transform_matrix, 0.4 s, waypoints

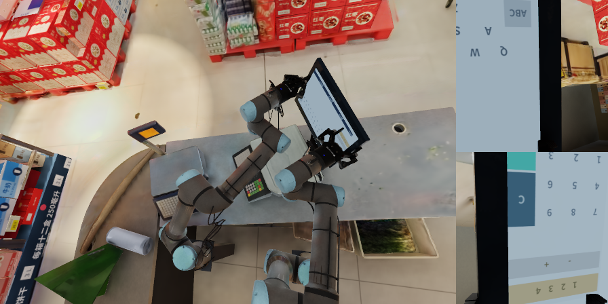R 503 -427 553, 60 -78 -17, 80 59 10, 88. L 786 -283 547, 60 -78 -16, 80 59 10, 0. Camera 144 -199 1398, 33 25 -91, 9 -97 -24
right matrix: -0.018 0.801 0.599 0.503 0.194 0.591 -0.783 -0.427 -0.981 0.102 -0.166 0.553; gripper: 0.088
left matrix: -0.014 0.801 0.599 0.786 0.192 0.590 -0.784 -0.283 -0.981 0.104 -0.162 0.547; gripper: 0.000

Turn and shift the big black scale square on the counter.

right matrix: -0.027 0.796 0.605 0.506 0.199 0.597 -0.777 -0.436 -0.980 0.099 -0.174 0.553
left matrix: -0.028 0.797 0.603 0.792 0.199 0.596 -0.778 -0.288 -0.980 0.099 -0.175 0.544
